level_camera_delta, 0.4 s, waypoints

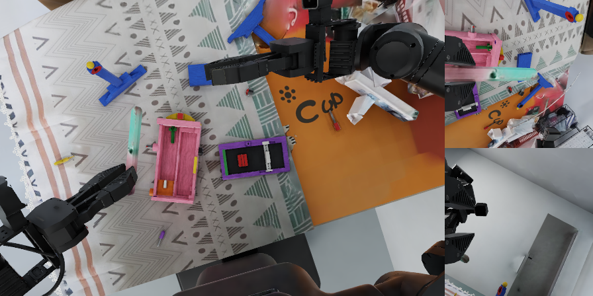R -9 498 124, -94 -21 -27, -30 87 40, 35. L -185 577 -54, 55 67 50, 82 -56 -14, 23. Camera 808, 1 100 -1, 100 -1 0

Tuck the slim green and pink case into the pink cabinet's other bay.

R500500500500500500501 L517553470480505538477
